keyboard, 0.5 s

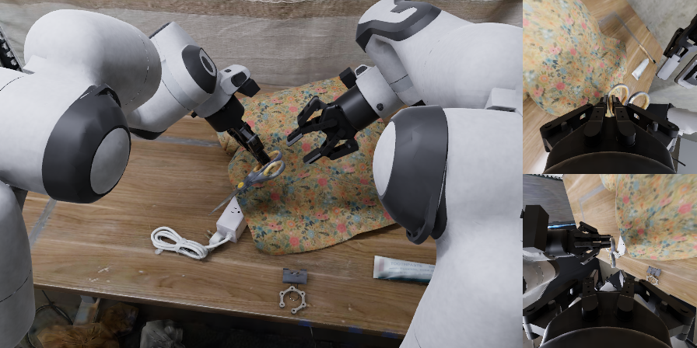R 80 691 678, -76 63 -17, 65 73 -21, 45. L -1 768 729, 57 81 -16, 41 -44 -80, 9. Camera 953, 0 75 66, 100 0 0

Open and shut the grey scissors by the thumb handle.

R> a2 f1 s1 L> a2 r3 w1 l2 x9
